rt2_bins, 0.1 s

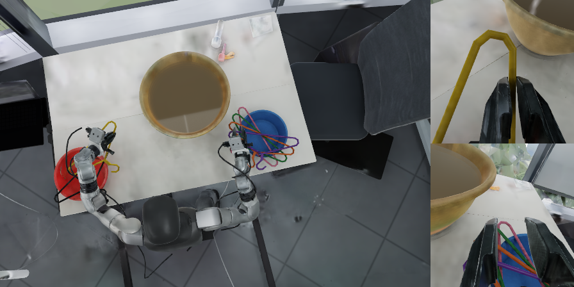R 325 -326 208, 97 -15 -21, -8 -95 30, 26. L 403 180 215, 62 -55 -56, -62 -78 7, 7. Camera 25 -171 1478, 20 -4 -98, -20 -98 0

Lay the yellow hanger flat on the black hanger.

0 123 122 125 134 132 125 176 124 131 123 130 136 129 255
